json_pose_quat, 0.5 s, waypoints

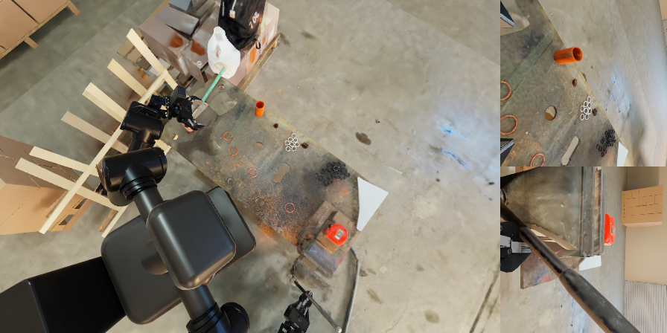R 234 -433 123, 89 29 -35, 30 -95 -1, 0. L 257 428 236, 76 -31 -58, -38 -92 -1, 107. Camera 205 -24 1034, 12 19 -98, 85 -52 0
{"right": {"position": [0.234, -0.433, 0.123], "rotation": [0.090, -0.814, -0.125, -0.561], "gripper": 0.000}, "left": {"position": [0.257, 0.428, 0.236], "rotation": [0.088, 0.870, -0.175, 0.452], "gripper": 0.107}}

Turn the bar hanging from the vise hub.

{"right": {"position": [0.236, -0.430, 0.128], "rotation": [0.094, -0.810, -0.130, -0.565]}}
